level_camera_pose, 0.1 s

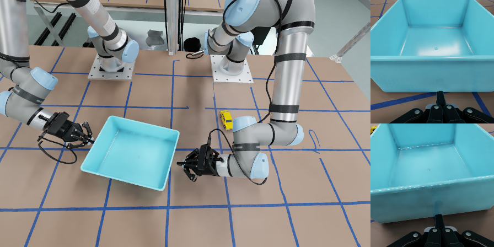R -347 650 262, 75 62 -22, -32 6 -94, 0. L 17 648 180, -80 58 18, 22 0 98, 0. Camera 706, 5 87 50, 100 -6 0
R413662316575562478468506406000 L504662295420558518522500598000

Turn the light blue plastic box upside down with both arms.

R414663315577560480472503404000 L504663295420557518522500598000
